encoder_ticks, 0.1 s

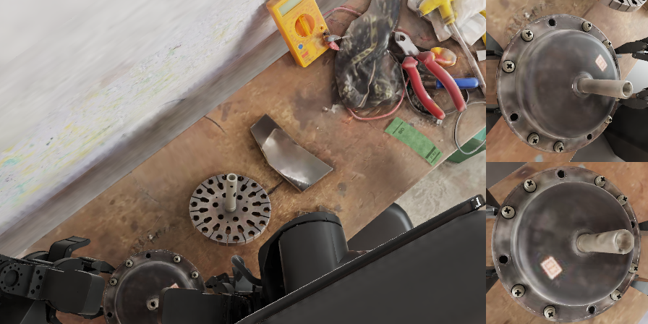R joints 6 -13 62 -115 -23 74 -23, 144 93 41, 22 35 -91, 84 -54 0, 47. L joints -4 48 -37 -87 -22 -26 -77, 245 226 45, -35 -38 -86, -75 66 1, 47. Camera 159 33 992, 16 -9 -98, -49 -87 0
2116,1898,2758,738,1782,2892,1784,47,2005,2595,1626,1063,1800,1749,1168,47

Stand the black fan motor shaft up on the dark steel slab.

2110,1905,2755,724,1783,2879,1785,47,2012,2590,1625,1052,1812,1747,1168,46
